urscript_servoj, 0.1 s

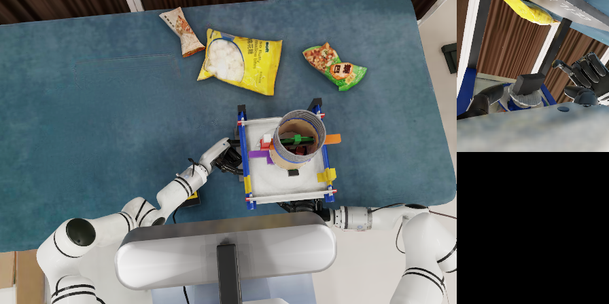R joints 34 -92 -17 -40 -133 94 -104, 330 -184 117, 94 33 7, -28 88 -37, 77, tips -2 84 134, -11 151 147, -18 69 92, -34 75 80, -50 77 69. L joints -69 -103 -7 -66 67 34 -70, 396 -95 117, -29 -95 12, 88 -31 -36, 48, tips 0 92 126, 16 134 147, 21 69 88, 37 74 78, 53 78 69. Camera 199 -6 1119, 22 -3 -97, -11 -99 0
servoj([0.6010, -1.5970, -0.3041, -0.6991, -2.3186, 1.6409, -1.8236]) # right
rq_move(68) # right
set_thumb([-0.002, 0.084, 0.134]) # right
set_index([-0.011, 0.151, 0.147]) # right
set_middle([-0.018, 0.069, 0.092]) # right
set_ring([-0.034, 0.075, 0.080]) # right
set_little([-0.050, 0.077, 0.069]) # right
servoj([-1.2085, -1.7965, -0.1220, -1.1540, 1.1620, 0.5990, -1.2245]) # left
rq_move(136) # left
set_thumb([0.000, 0.092, 0.126]) # left
set_index([0.016, 0.134, 0.147]) # left
set_middle([0.021, 0.069, 0.088]) # left
set_ring([0.037, 0.074, 0.078]) # left
set_little([0.053, 0.078, 0.069]) # left

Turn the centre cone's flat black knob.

servoj([0.6350, -1.6249, -0.2916, -0.6208, -2.3098, 1.6626, -1.7671]) # right
rq_move(51) # right
set_index([-0.011, 0.150, 0.147]) # right
servoj([-1.1255, -1.7628, -0.1229, -1.2772, 1.0513, 0.6775, -1.1071]) # left
rq_move(120) # left
set_thumb([0.000, 0.092, 0.125]) # left
set_middle([0.020, 0.069, 0.088]) # left
